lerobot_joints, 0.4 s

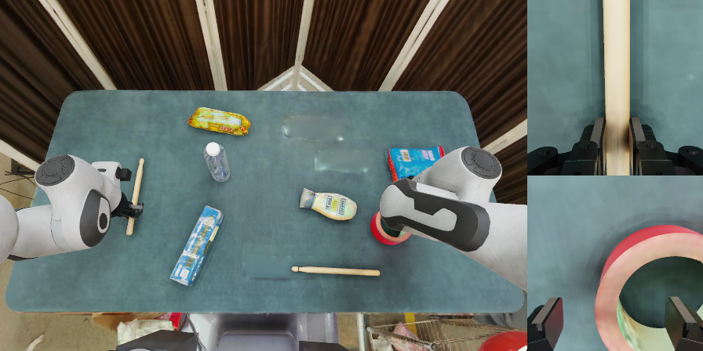R joints -34 15 15 -141 -7 156 43, 458 -398 56, 1 2 -100, -98 20 0, 64. L joints 16 13 -2 -152 1 166 -35, 401 352 24, 0 -1 -100, 6 -100 0, 15. Camera 220 -35 847, 37 2 -93, 7 -100 1
{"right_j1.pos": -34.3, "right_j2.pos": 15.3, "right_j3.pos": 15.0, "right_j4.pos": -141.0, "right_j5.pos": -7.4, "right_j6.pos": 155.8, "right_j7.pos": 43.4, "right_grip.pos": 76, "left_j1.pos": 16.4, "left_j2.pos": 13.4, "left_j3.pos": -1.8, "left_j4.pos": -152.4, "left_j5.pos": 1.4, "left_j6.pos": 165.5, "left_j7.pos": -35.4, "left_grip.pos": 17}

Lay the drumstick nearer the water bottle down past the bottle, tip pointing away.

{"right_j1.pos": -31.8, "right_j2.pos": 20.0, "right_j3.pos": 12.3, "right_j4.pos": -139.0, "right_j5.pos": -11.1, "right_j6.pos": 158.1, "right_j7.pos": 45.7, "right_grip.pos": 75, "left_j1.pos": 16.4, "left_j2.pos": 13.3, "left_j3.pos": -1.8, "left_j4.pos": -152.4, "left_j5.pos": 1.4, "left_j6.pos": 165.5, "left_j7.pos": -35.4, "left_grip.pos": 0}
